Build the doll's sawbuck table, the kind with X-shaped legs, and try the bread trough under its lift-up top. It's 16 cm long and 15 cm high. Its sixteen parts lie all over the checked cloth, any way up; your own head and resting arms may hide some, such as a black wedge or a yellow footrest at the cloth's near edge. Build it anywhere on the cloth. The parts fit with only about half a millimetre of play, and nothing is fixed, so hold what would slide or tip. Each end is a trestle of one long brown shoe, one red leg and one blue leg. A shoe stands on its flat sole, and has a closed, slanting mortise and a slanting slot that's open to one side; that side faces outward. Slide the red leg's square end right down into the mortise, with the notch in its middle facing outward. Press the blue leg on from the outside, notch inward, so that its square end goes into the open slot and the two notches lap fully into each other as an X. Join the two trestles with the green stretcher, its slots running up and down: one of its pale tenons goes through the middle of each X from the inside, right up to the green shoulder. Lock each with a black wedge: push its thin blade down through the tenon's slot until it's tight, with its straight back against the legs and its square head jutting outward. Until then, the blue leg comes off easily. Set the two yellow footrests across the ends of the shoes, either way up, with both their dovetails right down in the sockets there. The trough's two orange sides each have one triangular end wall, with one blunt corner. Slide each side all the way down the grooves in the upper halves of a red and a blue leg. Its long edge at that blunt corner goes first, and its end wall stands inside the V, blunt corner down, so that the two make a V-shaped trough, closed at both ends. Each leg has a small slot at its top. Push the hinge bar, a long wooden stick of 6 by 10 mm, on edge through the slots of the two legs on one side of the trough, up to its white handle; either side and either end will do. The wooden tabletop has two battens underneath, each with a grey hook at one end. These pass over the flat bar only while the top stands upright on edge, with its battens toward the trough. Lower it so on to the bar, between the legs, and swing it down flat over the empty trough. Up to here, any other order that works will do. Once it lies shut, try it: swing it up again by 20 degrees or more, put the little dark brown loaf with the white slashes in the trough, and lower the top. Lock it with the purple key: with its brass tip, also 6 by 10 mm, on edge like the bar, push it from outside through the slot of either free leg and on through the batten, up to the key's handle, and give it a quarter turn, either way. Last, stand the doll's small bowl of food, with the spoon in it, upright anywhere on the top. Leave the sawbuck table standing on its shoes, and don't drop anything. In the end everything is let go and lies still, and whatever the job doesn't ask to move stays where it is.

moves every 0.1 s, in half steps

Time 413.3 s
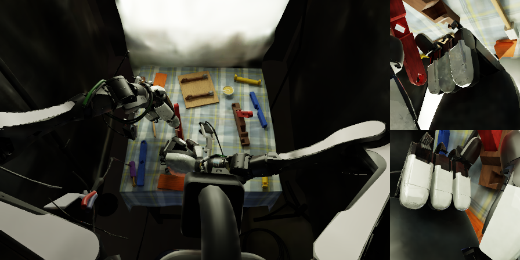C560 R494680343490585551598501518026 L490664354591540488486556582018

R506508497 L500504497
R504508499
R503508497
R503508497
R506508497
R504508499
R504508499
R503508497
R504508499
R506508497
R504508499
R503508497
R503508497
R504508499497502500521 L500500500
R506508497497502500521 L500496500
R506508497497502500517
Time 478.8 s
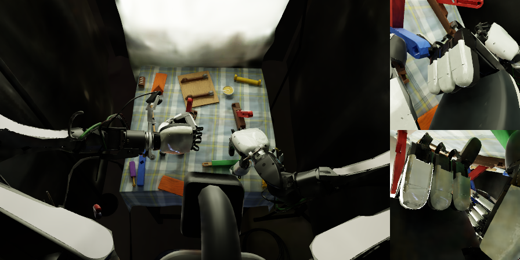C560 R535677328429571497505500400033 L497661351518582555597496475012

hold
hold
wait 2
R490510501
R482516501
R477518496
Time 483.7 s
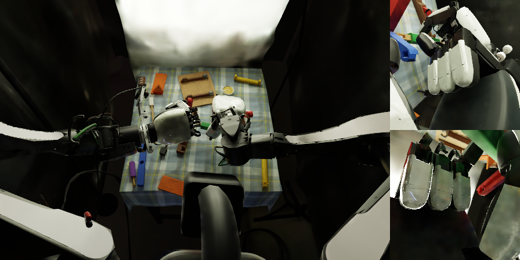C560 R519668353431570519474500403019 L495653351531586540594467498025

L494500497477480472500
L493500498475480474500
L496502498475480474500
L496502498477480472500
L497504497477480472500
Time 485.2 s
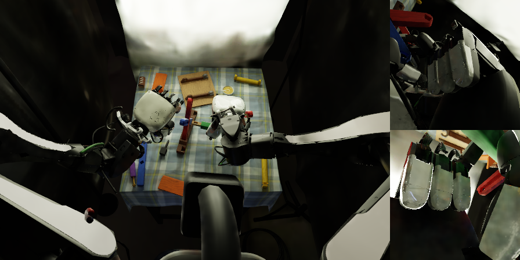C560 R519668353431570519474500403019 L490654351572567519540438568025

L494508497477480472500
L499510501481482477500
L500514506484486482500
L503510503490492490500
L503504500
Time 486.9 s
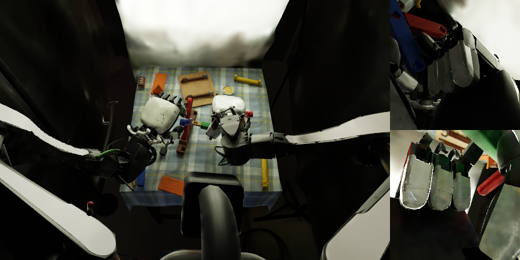C560 R519668353431570519474500403019 L496661352580557519522443579026

L507508502500500500505
L508508503500500500505
L510508502
L506504500
hold
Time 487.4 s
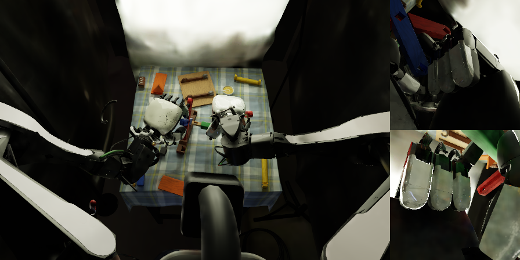C560 R519668353431570519474500403019 L497662352580556519521443579026

hold
hold
L499500501500500500472
L499500501500500500472
L499502501500500500484
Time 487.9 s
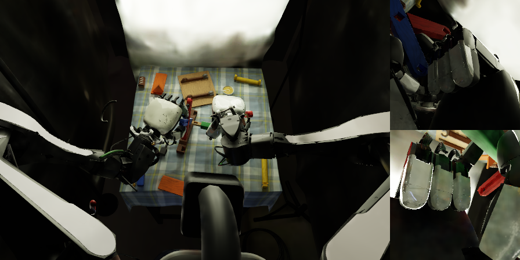C560 R519668353431570519474500403019 L497662352580556519521443579018

L499500501500500500485
L499500501501500501485
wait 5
R497500503499500499490
R494500503500502497490
R490500504
R489502502500500497490
R491502503
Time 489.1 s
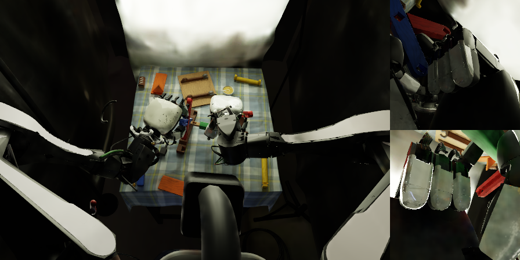C560 R518668353433572519473500404019 L497662352580556519521443579018

R496500501
hold
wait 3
R494498503
R491498505501498499490
R487498507
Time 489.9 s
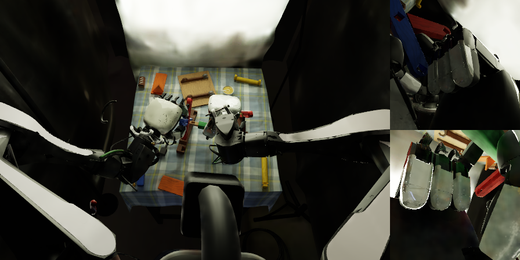C560 R517668353433572518474500404019 L497662352580557519522442579018

R486500505
R484500504
R484502504
R489500502
R494500500
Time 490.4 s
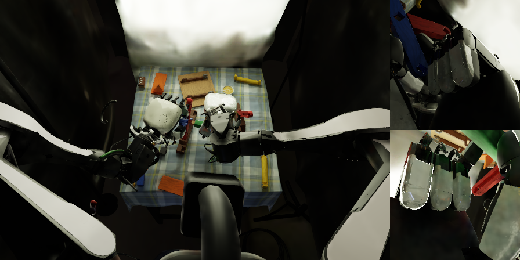C560 R514668354433572519474501403019 L497662352580557519522442579018

hold
hold
R493500501
R487500501500502500490
R483500502
R481500504
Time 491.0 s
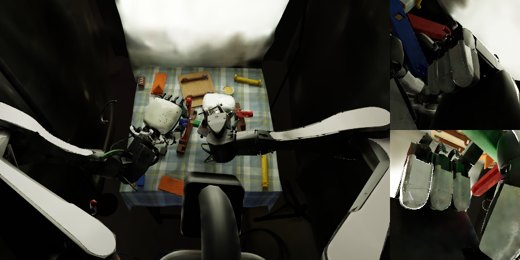C560 R513668355434573520473501404019 L497662352580557520521443579018

R481500504
R481502504
R481502504
R481500504
R486500502
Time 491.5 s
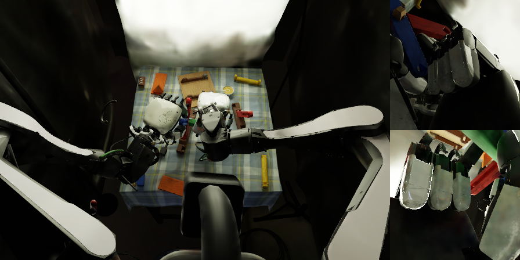C560 R509668356434573520473502404019 L497662352580557520521442579018

R493500501
hold
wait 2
R499498501 L500500500499500499522
L500500500500500500522
L500502500500500500515
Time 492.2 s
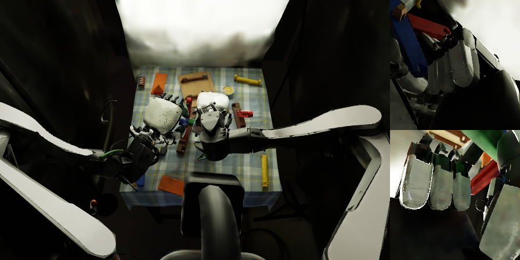C560 R509668356434573519473501404019 L497662352580556519521442579026

L500500500500500500511
L500500500500500500508
L500500500500500500506
L478486494500500500505
L457470486499500499505
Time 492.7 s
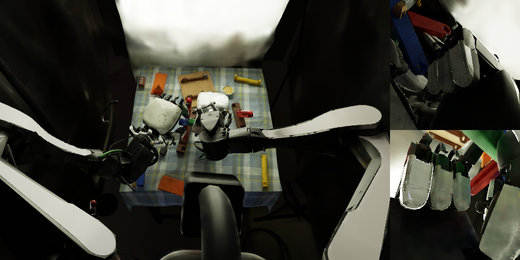C560 R509668356434573519473501404019 L497662352581556518522443579030

L440462485504506507505
L434460488508512514505
L445476491512520522505
L458490496513524526505
L472502493513528526505
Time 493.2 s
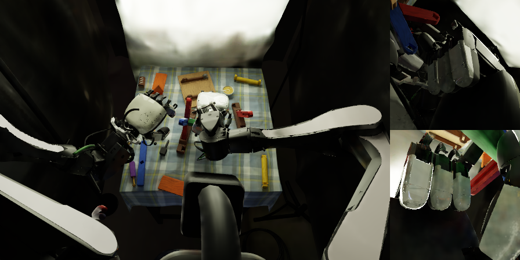C560 R509668356434573519473501404019 L486655347577563511537441572030

L475508494513530526505
L479508495513528526505
L482508495513528526500
L486508494512530524500
L487510495512530524500
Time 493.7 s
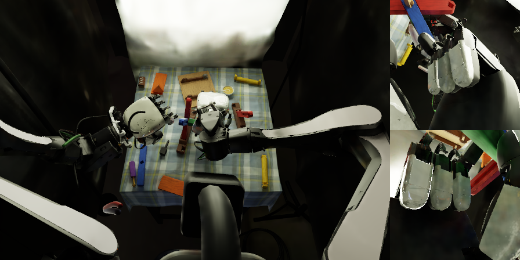C560 R509668356434573519473501404019 L483658344562578498568447550031

L489512497512528524500
L490512498512528524500
L492512497512528524500
L490510498515528525500
L490512495513530523500
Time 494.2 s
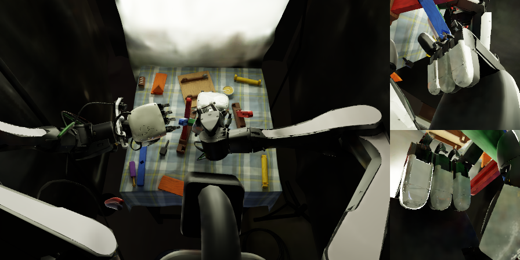C560 R509668356434573519473501404019 L482662341544589492588459524031

L492512497512530524500
L492514497512528524500
L494514497513528523500
L493514496513530523500
L494514497513530523500
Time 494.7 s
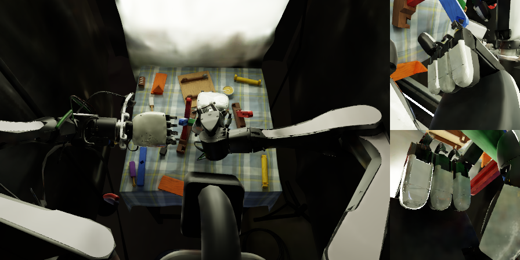C560 R509668356434573519473501404019 L481665339525596491597475500031

L496516496513530523500
L497518494513530523500
L499520496512530522500
L499522496512528522500
L500514500509518513500
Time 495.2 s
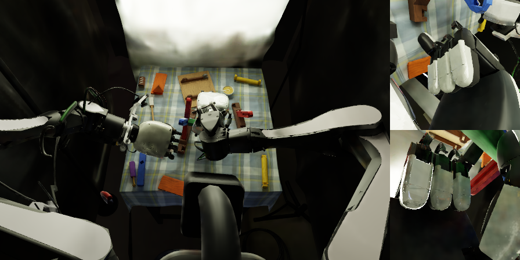C560 R509668356434573519473501404019 L479670337503600497596497472031

L503512500504508504500
L501514501501504501500
L500516500
L499518499
L500518497499502501500
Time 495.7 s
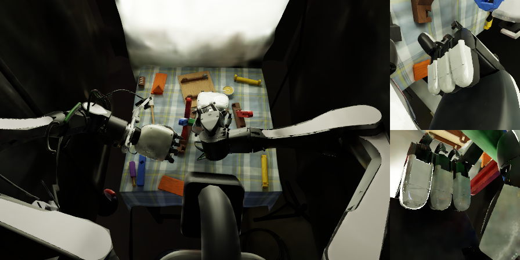C560 R509668356434573519473501404019 L480673337501600499595499468031

L501516499
L501508501
hold
hold
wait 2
L500514500
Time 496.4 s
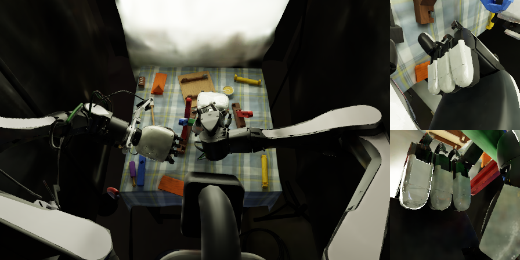C560 R509668356434573519473501404019 L480675337501600499595499468031

L499526499
L499530499
L500524500500500503500
L500520500
L500516500
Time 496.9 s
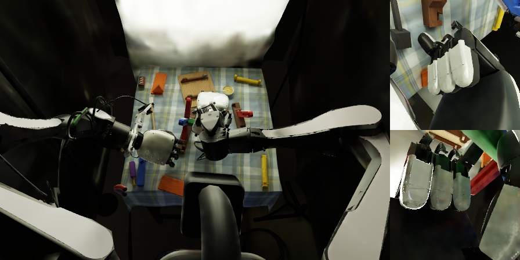C560 R509668356434573519473501404019 L480680337500600500594500467031

L499516499
L500514500
L499516499
L500512500
L500506500
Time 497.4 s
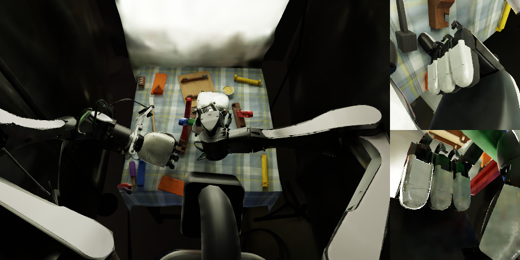C560 R509668356434573519473501404019 L479683337500600499594500467031

hold
hold
hold
L500500500500500500467
L500500500500500500467
L500500500500500500481
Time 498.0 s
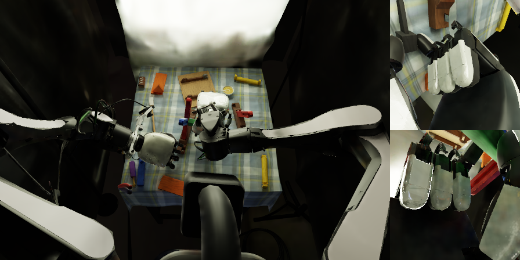C560 R509668356434573519473501404019 L479683337500600499594500467016

L500500500500500500487
L500500500500500500487
L499500501500500500487
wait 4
L501476499499498499490
L503452497497498497490
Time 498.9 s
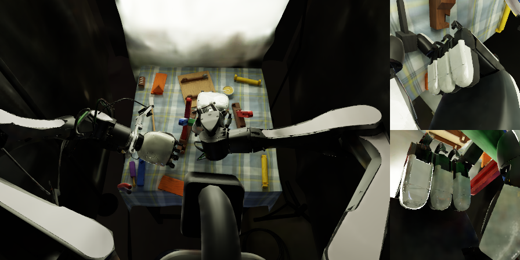C560 R509668356434573519473501404019 L479682337499600498595500469016

L500446506489488491490
L497450511479480487490
L497458511475476485490
L497462511475476485490
L497468508474476484490
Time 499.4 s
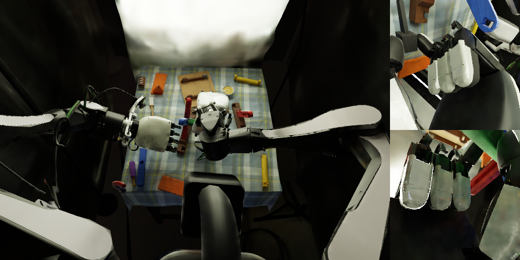C560 R509668356434573519473501404019 L480671338513597478598484487016

L497472508474476484490
L497472508472476485490
L498474507474476486490
L501474510475476485490
L503476509474478484490
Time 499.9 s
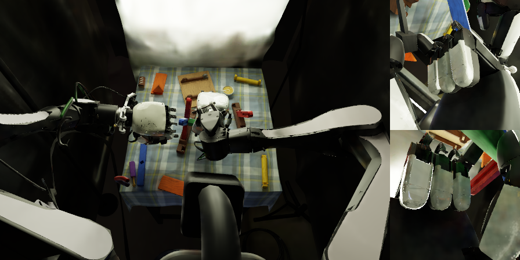C560 R509668356434573519473501404019 L481665339532586460595470513016

L502478511472478485490
L504480513472476485490
L505482514474476484490
L507486513472476485490
L509486516472476485490
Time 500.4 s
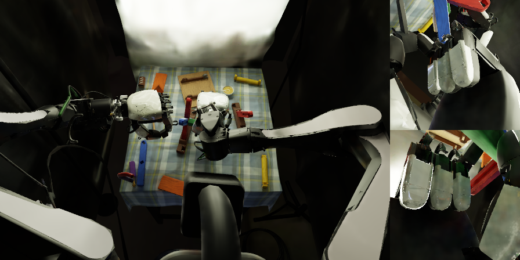C560 R509668356434573519473501404019 L482660342552568449585465539016

L511488517472476485490
L511490517472476485490
L509492519472476485490
L511492517472478485490
L512494519472478485490
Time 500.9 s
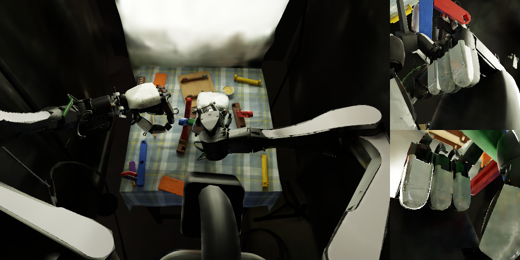C560 R509668356434573519473501404019 L485657346571547447570467564016

L514496520472476485490
L514498520472476485490
L515496516471476484490
L518494513471478484490
L519494518471478484490
